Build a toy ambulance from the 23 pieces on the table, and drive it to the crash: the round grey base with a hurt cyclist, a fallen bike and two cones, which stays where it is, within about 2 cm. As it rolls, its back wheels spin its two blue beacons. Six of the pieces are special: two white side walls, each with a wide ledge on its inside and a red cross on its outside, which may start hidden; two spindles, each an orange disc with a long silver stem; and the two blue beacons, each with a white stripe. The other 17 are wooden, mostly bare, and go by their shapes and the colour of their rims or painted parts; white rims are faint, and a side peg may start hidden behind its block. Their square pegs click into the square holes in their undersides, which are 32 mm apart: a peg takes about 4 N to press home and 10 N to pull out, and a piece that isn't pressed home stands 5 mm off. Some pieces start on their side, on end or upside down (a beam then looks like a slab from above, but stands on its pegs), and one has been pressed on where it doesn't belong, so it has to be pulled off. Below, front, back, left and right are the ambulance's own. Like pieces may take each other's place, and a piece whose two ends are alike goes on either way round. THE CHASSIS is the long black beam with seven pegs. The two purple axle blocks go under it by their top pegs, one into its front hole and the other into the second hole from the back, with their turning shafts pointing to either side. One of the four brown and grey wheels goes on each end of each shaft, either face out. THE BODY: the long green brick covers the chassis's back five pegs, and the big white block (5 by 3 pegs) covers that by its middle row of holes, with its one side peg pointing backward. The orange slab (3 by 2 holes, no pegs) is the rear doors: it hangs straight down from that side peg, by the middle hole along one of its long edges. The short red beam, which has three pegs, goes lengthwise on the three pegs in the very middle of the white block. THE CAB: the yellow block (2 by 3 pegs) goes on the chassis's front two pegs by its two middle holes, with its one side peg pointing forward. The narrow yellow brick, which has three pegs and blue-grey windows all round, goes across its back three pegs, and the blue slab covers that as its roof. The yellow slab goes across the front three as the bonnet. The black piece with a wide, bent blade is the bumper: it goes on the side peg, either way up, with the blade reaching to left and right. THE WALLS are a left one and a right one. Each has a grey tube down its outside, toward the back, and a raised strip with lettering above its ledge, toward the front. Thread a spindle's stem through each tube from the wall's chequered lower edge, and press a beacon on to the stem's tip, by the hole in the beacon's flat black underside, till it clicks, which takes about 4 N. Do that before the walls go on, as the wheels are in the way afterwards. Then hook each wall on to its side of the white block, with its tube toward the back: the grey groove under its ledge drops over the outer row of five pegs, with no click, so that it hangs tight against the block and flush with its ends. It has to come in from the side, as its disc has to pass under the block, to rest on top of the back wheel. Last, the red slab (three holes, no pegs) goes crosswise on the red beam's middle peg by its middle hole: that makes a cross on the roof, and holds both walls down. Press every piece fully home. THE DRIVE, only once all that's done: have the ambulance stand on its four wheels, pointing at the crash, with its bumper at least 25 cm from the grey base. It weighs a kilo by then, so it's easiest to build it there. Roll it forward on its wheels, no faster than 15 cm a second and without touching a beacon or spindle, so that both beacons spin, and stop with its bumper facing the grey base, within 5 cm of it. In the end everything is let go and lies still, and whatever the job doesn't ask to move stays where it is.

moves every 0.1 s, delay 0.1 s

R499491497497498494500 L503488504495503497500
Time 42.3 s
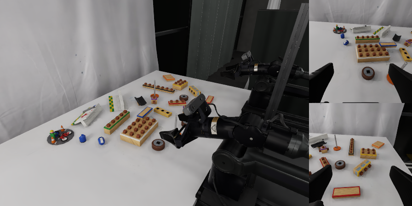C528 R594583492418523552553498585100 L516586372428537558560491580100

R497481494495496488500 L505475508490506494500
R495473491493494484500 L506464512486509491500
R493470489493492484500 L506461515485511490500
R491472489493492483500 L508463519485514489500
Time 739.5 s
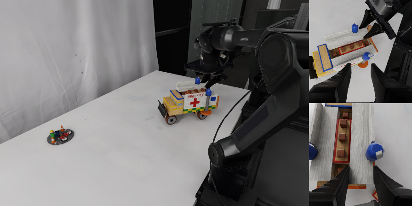C528 R563591460442580483472501596038 L553564424517573566598489487035

hold
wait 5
R499504500
R499507500
R500510499
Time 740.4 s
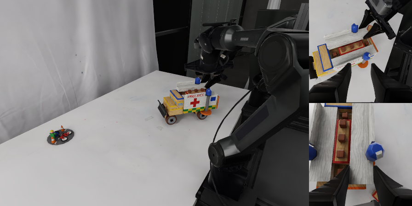C528 R562592460442580484473500596038 L553564424517573566598489487035

R500510499
R500511499
R500509499
R500506499
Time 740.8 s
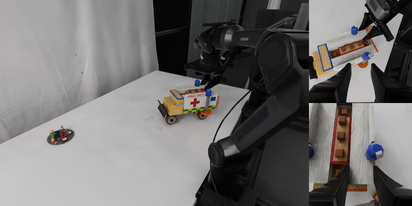C528 R562595459441579483473500596038 L553564424517573566598489487035

R500503499
R501503499
R501503499
R501502500
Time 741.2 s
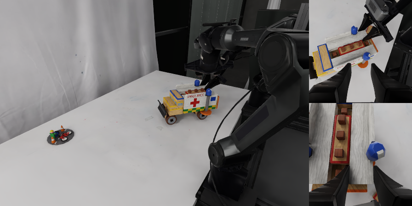C528 R562595459441579483473500596038 L553564424517573566598489487035

hold
R501502500
R501502500
R501502500
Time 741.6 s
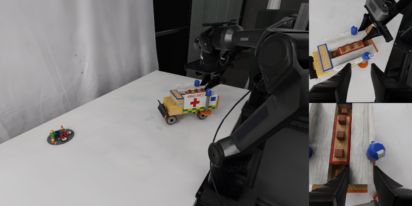C528 R562595459441579483472500596038 L553564424517573566598489487035

R501502500
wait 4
R503503500500500497490
R505506501500500496490
R507508501500500495490
R508510500499499495490
R508509499499499495490
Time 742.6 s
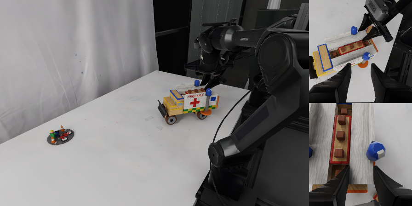C528 R562595459441579483473500596038 L553564424517573566598489487035

R508508499500499495490
R508508499500499496490
R507507499500500496490
R507508499500499496490
R507508499500499495490
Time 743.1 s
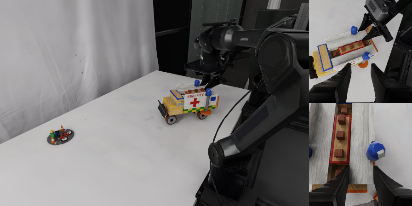C528 R562595459441579483473501596038 L553564424517573566598489487035

R507508499500499495490
R505504499500500497490
R502501500500500499490
R500499501
R500498501500500500490
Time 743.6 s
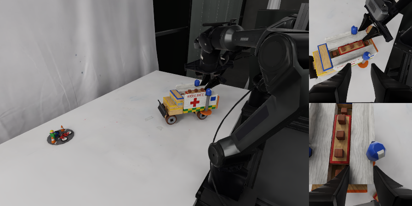C528 R562595460442579483473500596038 L553564424517573566598489487035

hold
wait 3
R500500501500500500514
R500500501500500500508
R500500501500500500506
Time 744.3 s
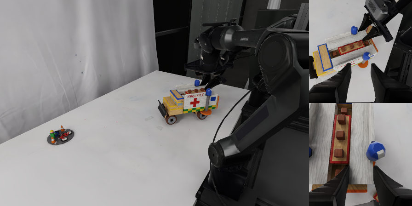C528 R562595460442580483473501596043 L553564424517573566598489487035

hold
R499498498
R499498498
R499498499
R503485499
R507472500
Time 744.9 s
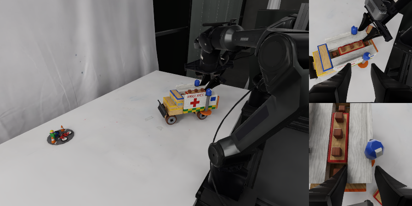C528 R563595460443580483474501596046 L553564424517573566598489487035

R508463504497504499500
R507461509495508498500
R504473514492514496500
R501485516490517494500
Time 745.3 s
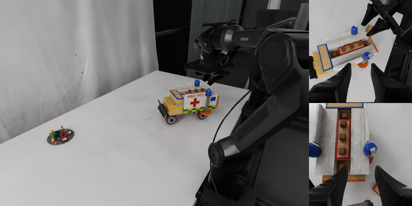C528 R565586462445582483479506598046 L553564424517573566598489487035

R500493518489519493500
R499497518488520493500
R500500518488520492500
R500501518488520492500
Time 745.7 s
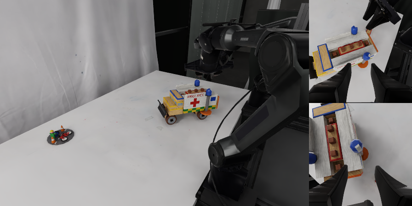C528 R566585466448584484498517599046 L553564424517573566598489487035

R500501517488520492500
R500502517488521492500
R501502517488521492500
R501502517488521493500
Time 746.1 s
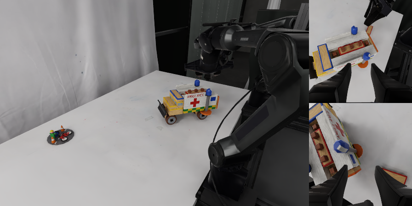C528 R567587472454587484525530592046 L553564424517573566598489487035

R502502517488520493500
R502503516488520492500
R503503515488521492500
R503503515488521493500
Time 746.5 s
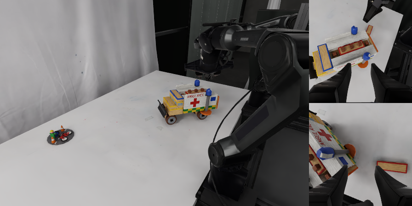C528 R569589477458589484544536582046 L553564424517573566598489487035

R504504515488521493500
R504504515488521493500
R504504514488521492500
R504504513488521492500
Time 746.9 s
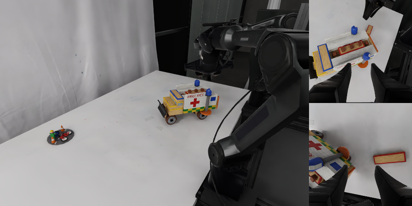C528 R571592482464591482567539563046 L553564424517573566598489487035

R505505513488521492500
R506505513488521493500
R506505512488520493500
R506505512488521493500
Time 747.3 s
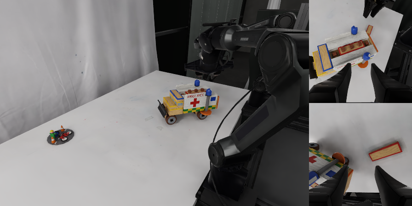C528 R574594486468592478583538541046 L553564424517573566598489487035

R506506511488521492500
R506506511487521492500
R506506511487521492500
R507506511488521492500
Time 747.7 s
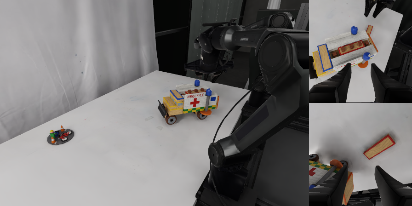C528 R576597489472592474592534520046 L553564424517573566598489487035

R507506510488521492500
R507506510488521492500
R507507510488521492500
R507507510488521492500
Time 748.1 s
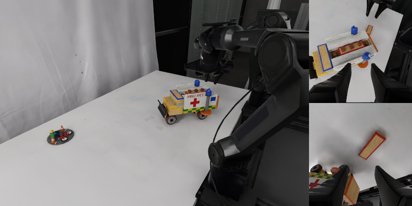C528 R580601493475592468597524492046 L553564424517573566598489487035

R508507509488521492500
R508507509488521492500
R508509508488521492500
R508510507488521492500
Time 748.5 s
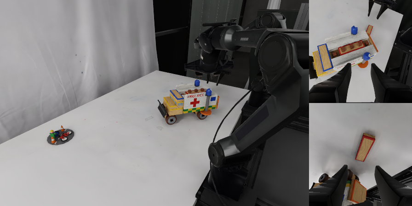C528 R584604496477590463594512469046 L553564424517573566598489487035

R504513503490515494500
R500513499492509496500
R498513497495504498500
R498512497496503499500
